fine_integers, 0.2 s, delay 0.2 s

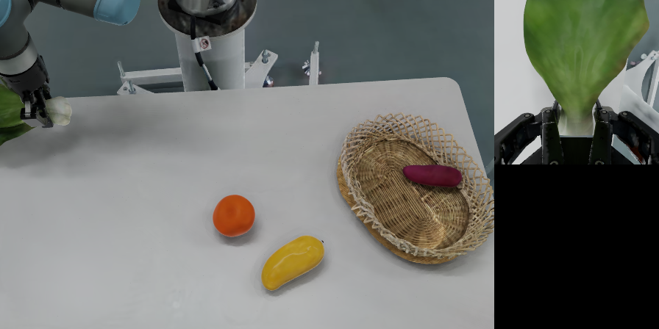R 473 -116 92, 0 -1 -100, -88 -47 0, 44. Camera 855 461 973, -43 -18 -89, -39 92 0
47260,-11567,9237,26901,-16133,43,4448

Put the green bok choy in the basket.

47347,-11610,12051,26911,-16139,57,422
